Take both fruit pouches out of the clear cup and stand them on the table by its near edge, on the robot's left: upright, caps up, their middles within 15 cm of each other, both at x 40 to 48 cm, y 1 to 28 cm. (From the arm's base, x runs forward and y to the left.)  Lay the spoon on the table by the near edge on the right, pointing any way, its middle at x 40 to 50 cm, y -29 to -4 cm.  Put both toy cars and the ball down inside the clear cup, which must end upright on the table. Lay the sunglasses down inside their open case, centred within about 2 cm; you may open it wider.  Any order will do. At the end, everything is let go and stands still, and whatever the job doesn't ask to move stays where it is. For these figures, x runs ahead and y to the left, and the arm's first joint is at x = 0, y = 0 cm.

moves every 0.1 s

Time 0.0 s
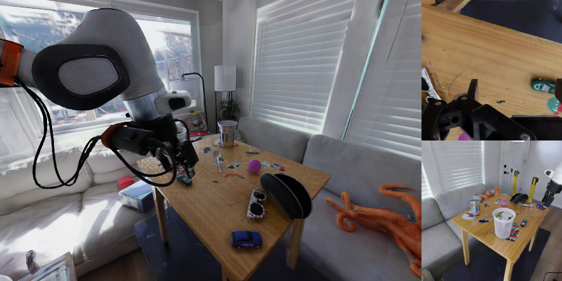C523 R479565344522597513419510558088e373485260

R498495508501506501500
R497490515502511503500
R493481531503523506460
R491473544504531508460
R489468554503538510460
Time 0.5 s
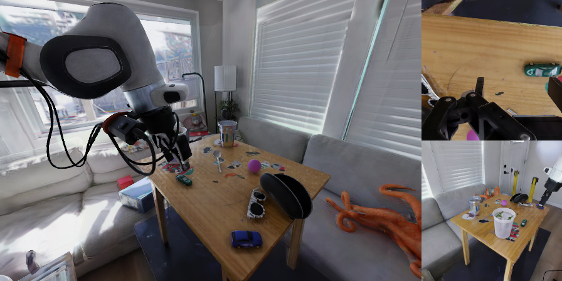C523 R476560352521597513433505574071e374484264

R490466557503541511460
R492468559503543512466
R493470559502544512475
R493473560502545512485
R493475561502545512494
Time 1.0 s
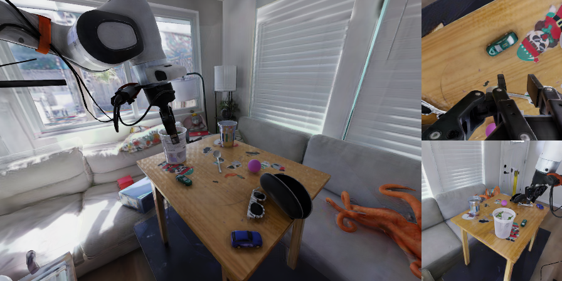C523 R471550373516598509480495598032e381480277

R492479563501546512500
R491481564501546512500
R490485566500546512500
R490488568500545511500
R490491567499545511500
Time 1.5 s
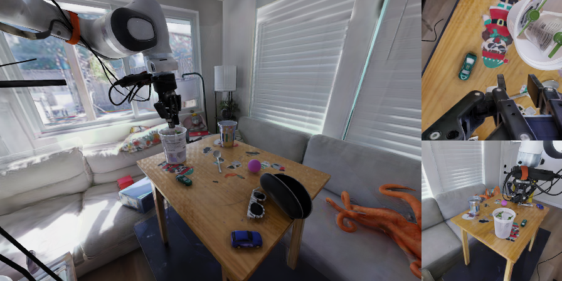C523 R466545396508600505536493593032e394478292

R492493566498544510500
R495498558497539508500
R498502551497535506500
R500507536497525504500
R501510524497517503500
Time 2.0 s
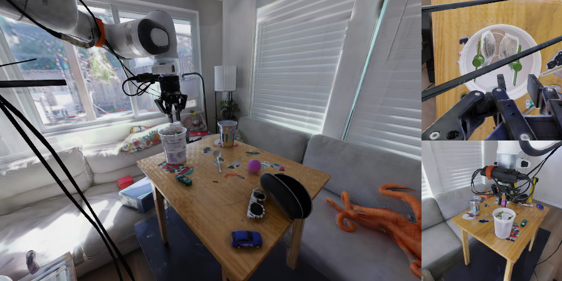C523 R463547414501600502572498570032e408480305

R501506512497510502500
R501501505497506501500
R501496501498503500500
R500494500498502499500
R500494499
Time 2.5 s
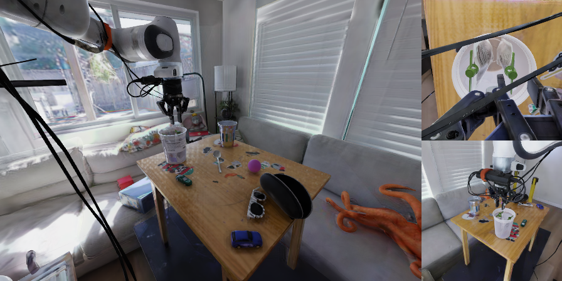C523 R463549417499600502575499566032e411482307

R500495499
R500495499
R500496499
R499496499
R499496499
R499496499
R500496498
R500496498
R500496499
R500497499
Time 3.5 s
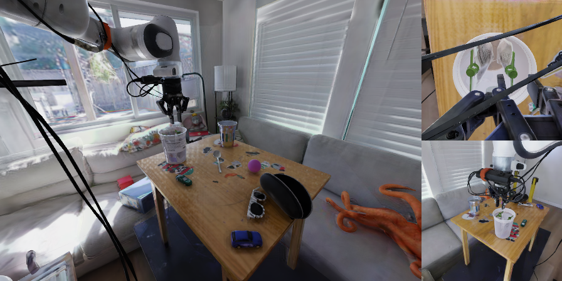C523 R463548417500600501576499565032e411482307

R500497500
R500497500
R500497500
R500498500
R500498500
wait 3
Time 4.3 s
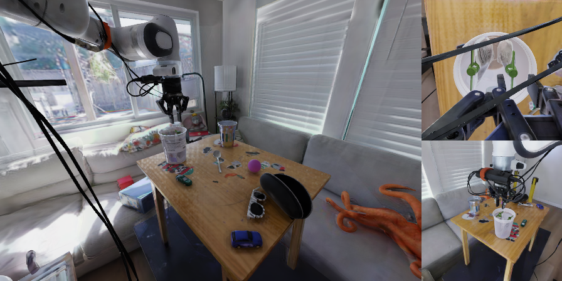C523 R463548417500600501576500565032e411482308

hold
hold
hold
hold
hold
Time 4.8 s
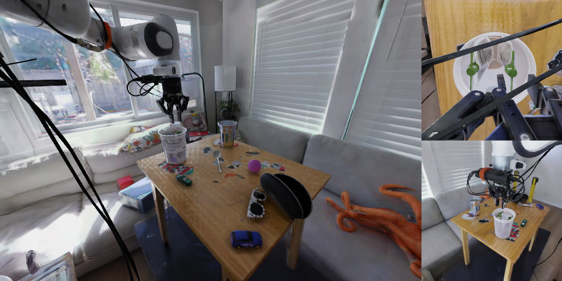C523 R463548417500600500576500565032e412482308

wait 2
R502508498500503500500
R505516497500505500500
R506522497500505500500
R506526497500505500500
R506527499501503499500
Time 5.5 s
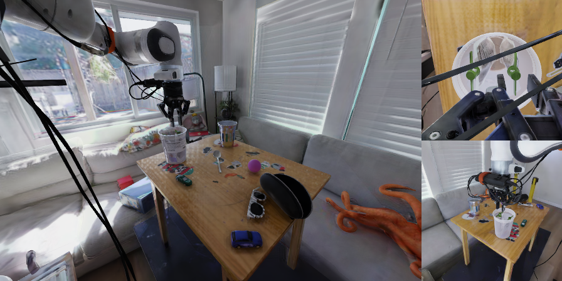C523 R464553416499600498579502561032e413482309

R505526500502502499500
R504524500502501498500
R504522499503501498500
R504520498503501498500
R504519498503501498500
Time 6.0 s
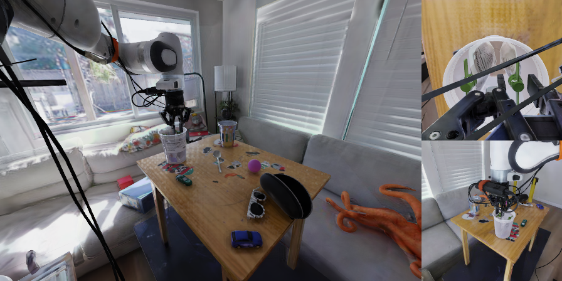C523 R464560417498600498580503560032e414483309

R504514498
R504509498
R504504498502500498468
R505501499502500498468
R505501499503500498472
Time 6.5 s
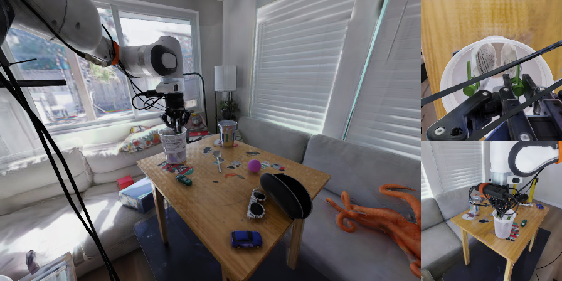C523 R464562416498600498580503560018e414483309

R504501499503500498481
R504501499503500498482
R504501498502500499483
R504501498502500499483
R504501498
R504501498
R504501498
R503501499
R502501499
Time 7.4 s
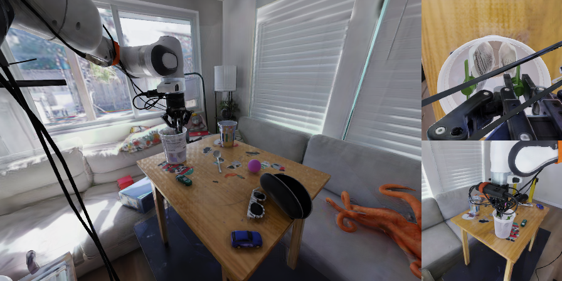C523 R465562417499600498580502560017e414483309

R500501498
R500501498
R500501498
R500501498
R500501498
R499501498
R499501498
R499501498
R499501498
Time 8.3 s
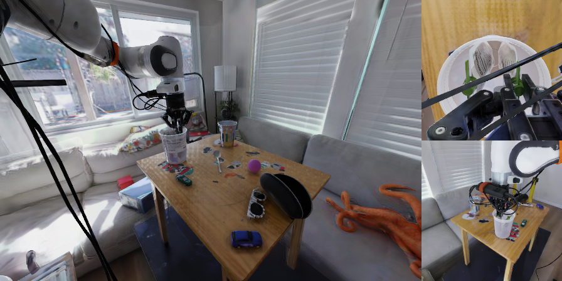C523 R465562416500600499580501560017e413482309

R499501498
R499501498
R499501499
R499501499
R499501499
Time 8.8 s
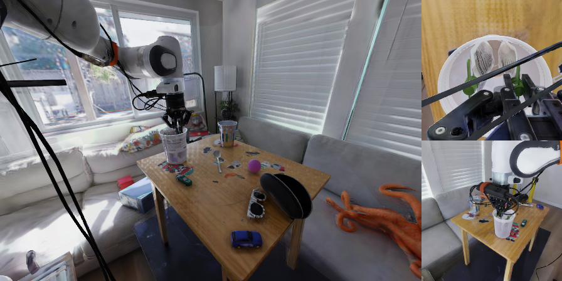C523 R465562416500600500580500560017e413482308

R498501500
R498501500
R498501500
R498490500
R498479500
R498457500
R497437500
R495418500
R494407501
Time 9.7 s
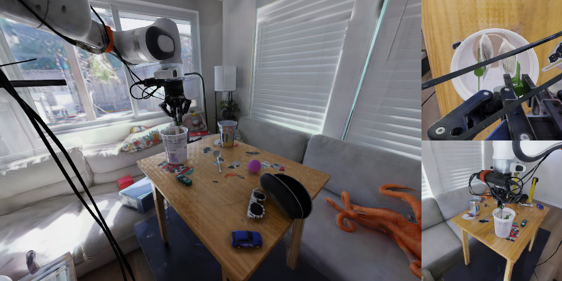C523 R466547415502600500580499560017e411482307

R493404501
R494405500
R489425480500502502490
R486445462499504503490
R480471442499505503490
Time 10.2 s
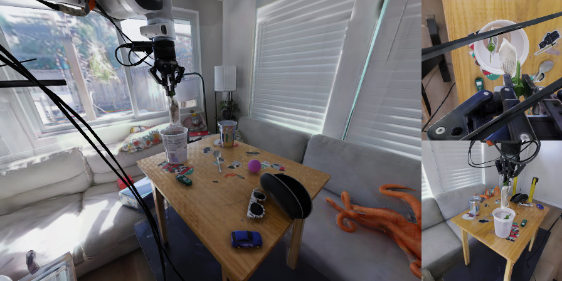C523 R462519409501600501581498559017e408481305

R474486426499505502490
R472512423499505501490
R471533425498506500490
R478559445499505500490
R486578465500505499490
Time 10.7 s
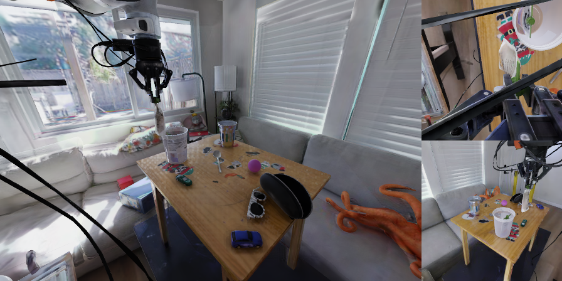C523 R454525387499600500583501555017e391478289

R492586481500503499490
R496587489
R497574494
R496561498
R495541501
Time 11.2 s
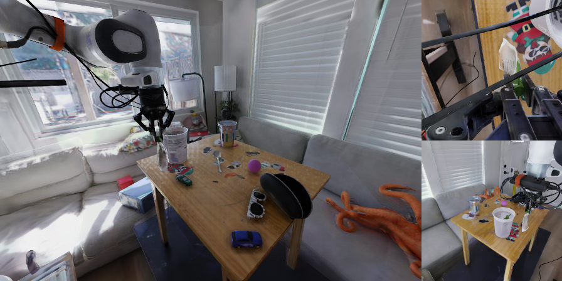C523 R454556382499600499585502553017e386478285

R495527503
R495515504
R495509505
R496503505
R496499506
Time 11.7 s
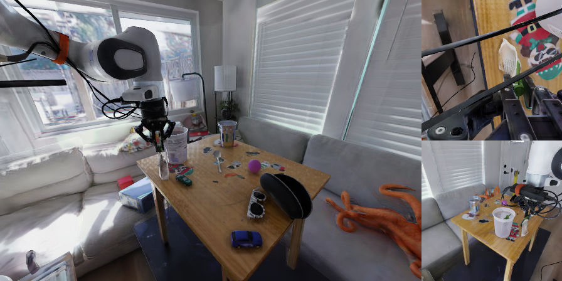C523 R454563382499600500585501553017e385478285

R496499506
R496499506
R496499506
R496499506
R496499505
R498499504
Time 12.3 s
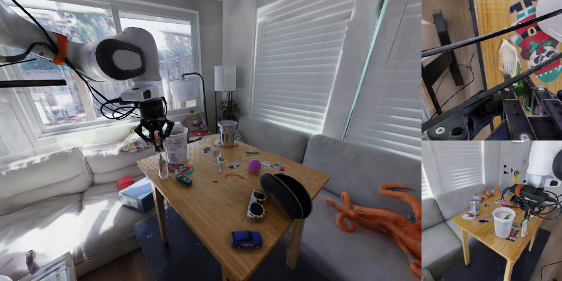C523 R453563383500600500584500554017e385478285

R500499502
R501499501
R501499501
R501499501
R501499501
R501498501
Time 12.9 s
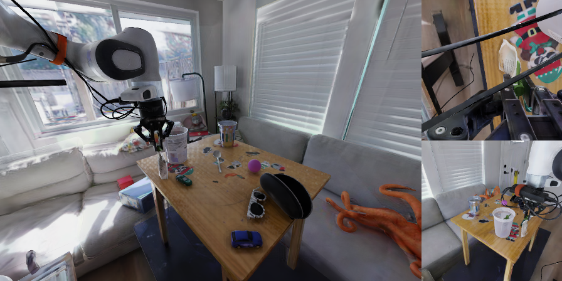C523 R453563383500600500585500553017e384478285

R501498501
hold
hold
hold
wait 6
R500500500499501500529
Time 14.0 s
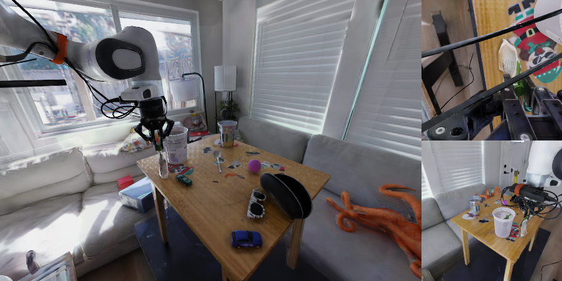C523 R453563383500600501585499553017e384478285

R500500500499501500529
R500489499499501501528
R499477499499501501519
R501463513499499501510
R502453528499497500500
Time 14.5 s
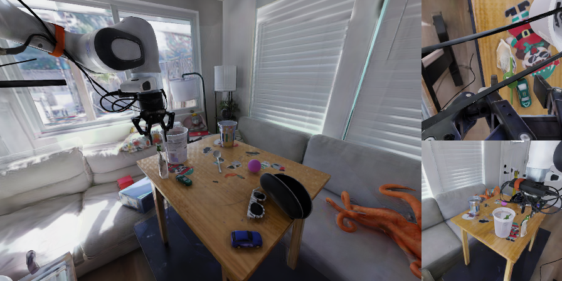C523 R453555385500600501584499554046e386478286

R505460549499495500486
R508471565498493500486
R512494564497494501490
R513512558496495501500
R512522538496498501500
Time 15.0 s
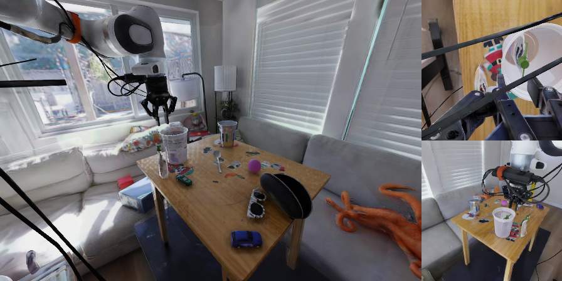C523 R454547405499600503579499561032e397478296

R509525522496499500500
R506517510497500498500
R504508505498501497500
R502502503499501496500
R502501503499501495500
